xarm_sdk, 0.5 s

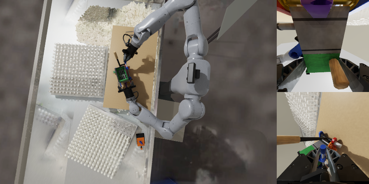R 468 -124 187, 44 64 -63, -65 -26 -71, 16. L 465 19 222, 40 -89 21, 91 41 1, 71. Camera 334 175 1167, 1 -7 -100, -99 -10 0
right.set_servo_cartesian([468.4, -124.0, 186.6, -131.4, 17.7, -49.6])
right.set_gripper_position(161)
left.set_servo_cartesian([465.0, 19.1, 222.3, 3.7, 77.6, -62.1])
left.set_gripper_position(726)

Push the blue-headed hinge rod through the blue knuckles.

right.set_servo_cartesian([463.0, -111.8, 186.7, -131.5, 17.5, -49.8])
right.set_gripper_position(0)
left.set_servo_cartesian([465.3, 19.2, 222.3, 3.9, 77.5, -61.8])
left.set_gripper_position(301)
